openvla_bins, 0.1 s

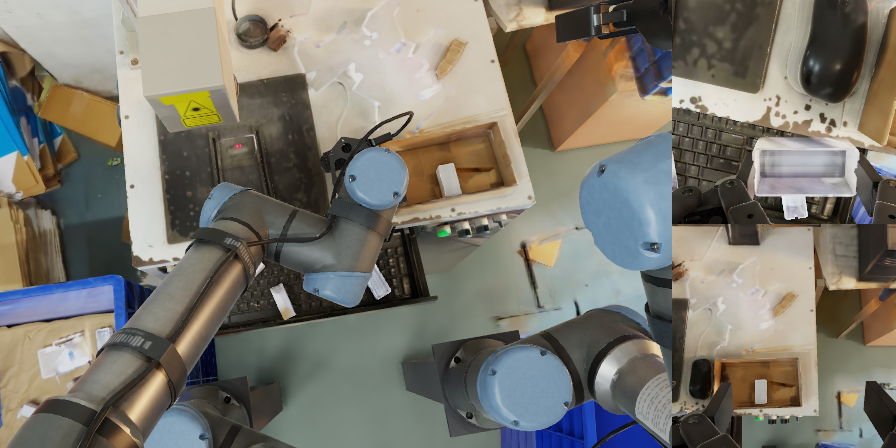R 289 -218 584, -7 -23 97, 98 -18 3, 87. L 42 -10 943, -3 14 99, 93 -37 8, 65. Camera 1013, 0 -25 -97

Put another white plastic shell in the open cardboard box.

128 128 128 128 128 128 255 144 113 131 128 129 132 71
